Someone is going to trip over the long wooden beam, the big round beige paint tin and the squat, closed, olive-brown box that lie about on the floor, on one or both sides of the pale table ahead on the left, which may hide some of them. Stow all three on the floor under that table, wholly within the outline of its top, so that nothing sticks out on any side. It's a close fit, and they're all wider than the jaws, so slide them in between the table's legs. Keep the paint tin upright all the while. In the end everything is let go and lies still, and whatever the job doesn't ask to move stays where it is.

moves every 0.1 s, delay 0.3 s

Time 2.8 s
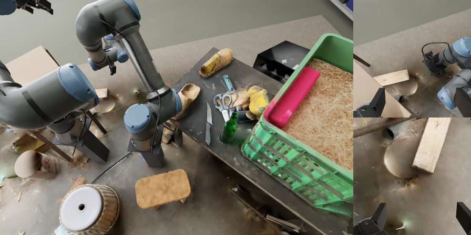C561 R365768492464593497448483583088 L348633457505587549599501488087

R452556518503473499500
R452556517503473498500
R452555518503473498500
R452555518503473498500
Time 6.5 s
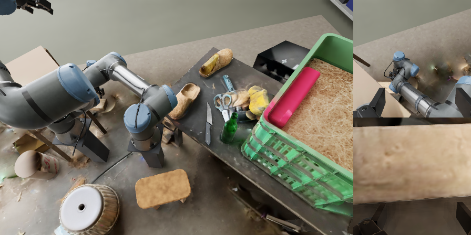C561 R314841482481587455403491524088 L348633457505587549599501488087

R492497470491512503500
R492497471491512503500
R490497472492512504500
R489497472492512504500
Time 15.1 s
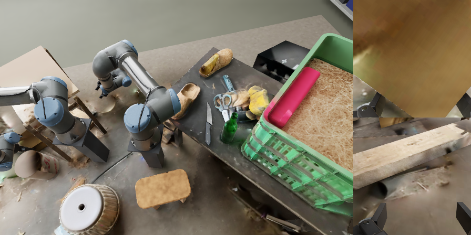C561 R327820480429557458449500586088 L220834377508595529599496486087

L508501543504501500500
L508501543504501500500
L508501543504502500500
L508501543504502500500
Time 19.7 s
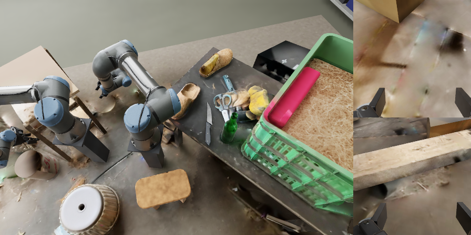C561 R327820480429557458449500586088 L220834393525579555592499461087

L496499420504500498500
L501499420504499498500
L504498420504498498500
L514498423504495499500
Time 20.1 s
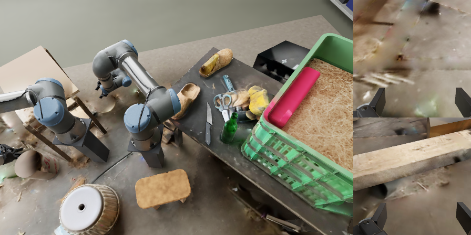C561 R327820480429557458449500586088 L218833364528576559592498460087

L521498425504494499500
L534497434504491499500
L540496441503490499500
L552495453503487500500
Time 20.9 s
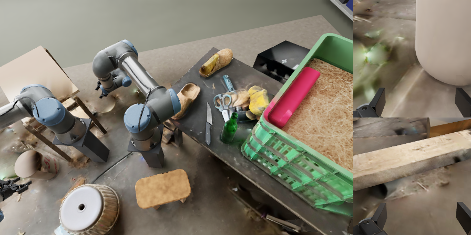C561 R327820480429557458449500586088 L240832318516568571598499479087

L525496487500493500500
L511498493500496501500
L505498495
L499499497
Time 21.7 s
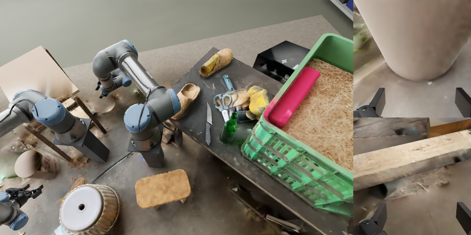C561 R327820480429557458449500586088 L256830311505567574600499494087

L500499497
L499499497
L499499497
L499499497
L499499497
L499499497
L500499498
L500499498
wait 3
L502504507
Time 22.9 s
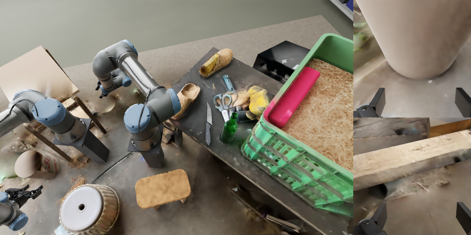C561 R327820480429557458449500586088 L255830311505567574600500494087

L503508515502499500500
L505513525503499500500
L506515530505499500500
L506513527503499500500
L504509522
L501505518501500499500
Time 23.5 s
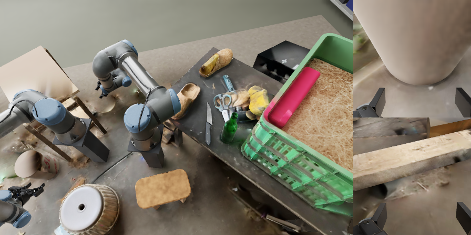C561 R327820480429557458449500586088 L256833316504565576600500495087

L499503519
L496501522501502500500
L494501525500503500500
L492501531500505500500
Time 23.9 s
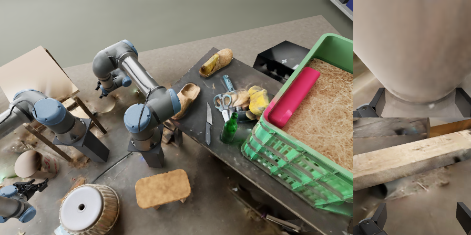C561 R327820480429557458449500586088 L257836324504564577600499496087

L491501534500505499500
L491501539501505500500
L492501539501505500500
L494501540501505500500
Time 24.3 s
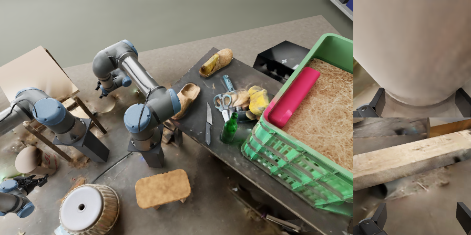C561 R327820480429557458449500586088 L254836334508564577600500490087

L496501540500506499500
L497501540500506499500
L499501540500506500500
L501501540501505500500
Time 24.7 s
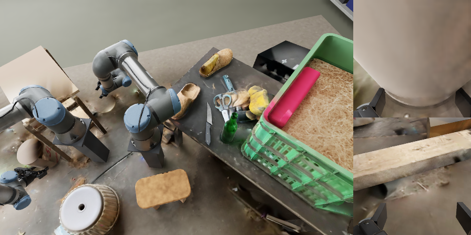C561 R327820480429557458449500586088 L252836346512563576599500485087

L503501541501505500500
L505501540501506499500
L507501540500507499500
L509501539500507499500
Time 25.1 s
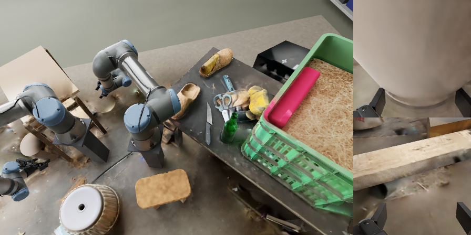C561 R327820480429557458449500586088 L251836361518563575597500477087

L511501540500506500500
L513501539500506500500
L515502539500507499500
L516502537500508499500
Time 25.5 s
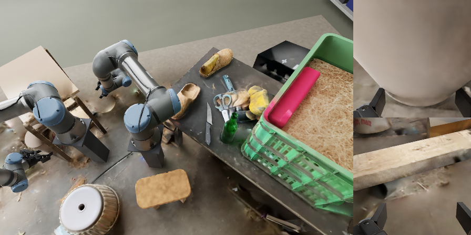C561 R327820480429557458449500586088 L253836375524564573595499469087

L517501537501508499500
L518501536501508500500
L519501536500508499500
L520501535500508499500
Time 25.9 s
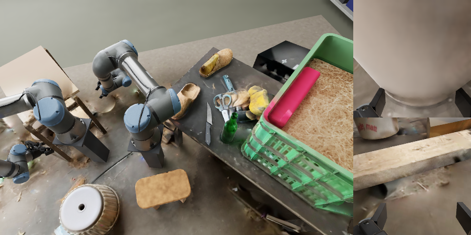C561 R327820480429557458449500586088 L258836388531564570592499460087

L520501534500508499500
L516501527500507500500
L513501521500506500500
L507500511
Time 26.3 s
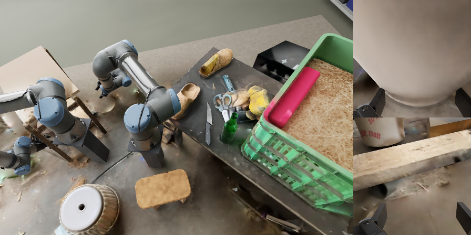C561 R327820480429557458449500586088 L264836401539563567587499451087

L504500506
L502500502
L502500501
L502500501
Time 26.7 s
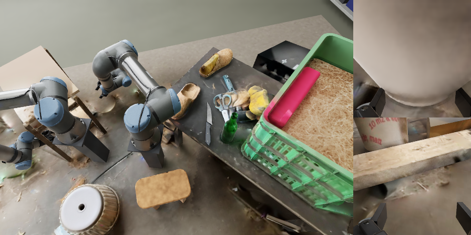C561 R327820480429557458449500586088 L267836406542564565584499446087

L502501501
L502501501
L502500501
L502500501
L502500501
L502501501
L502501501
L502500501
L496498495501500499500
L490495489
L477490477503500498500
L468485470504500498500
L458481461505501497500
L455479457505501497500
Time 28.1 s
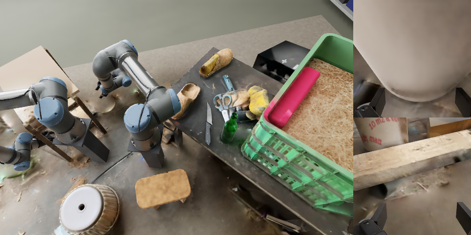C561 R327820480429557458449500586088 L265835404543562566584498446087

L454479455505501497500
L456480457506500497500
L463483464505500498500
L469486470504500498500
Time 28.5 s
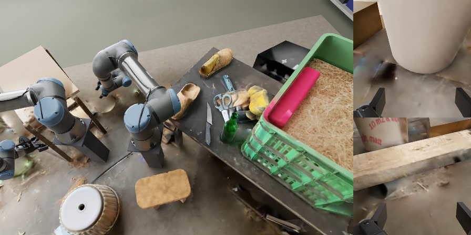C561 R327820480429557458449500586088 L248827388546555570584499446087

L480492480
L485494485502501499500
L494498493
L498500497
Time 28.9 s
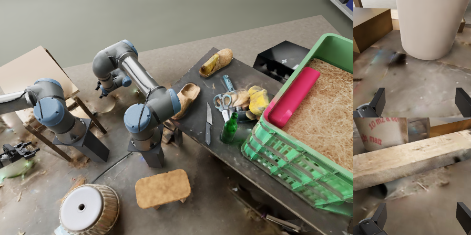C561 R327820480429557458449500586088 L237822377547551572584499445087

hold
hold
hold
hold
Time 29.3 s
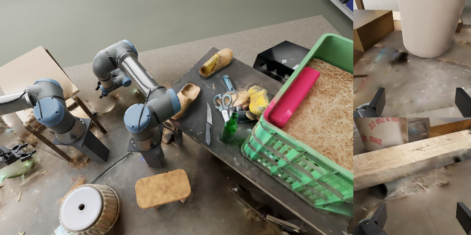C561 R327820480429557458449500586088 L234820374548549572583500445087

hold
hold
hold
hold
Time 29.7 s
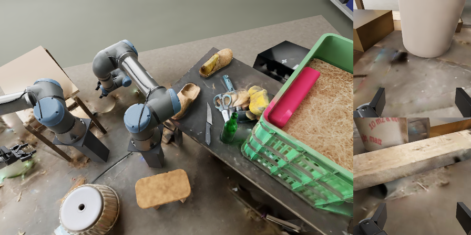C561 R327820480429557458449500586088 L234821374548549572583500445087

hold
hold
hold
hold
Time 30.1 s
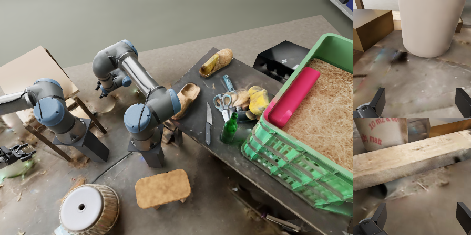C561 R327820480429557458449500586088 L234821374548549572583500445087

hold
hold
hold
hold
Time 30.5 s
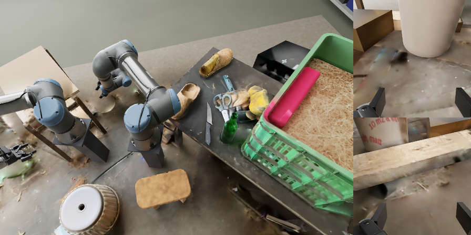C561 R327820480429557458449500586088 L234821374548549572583500445087

done
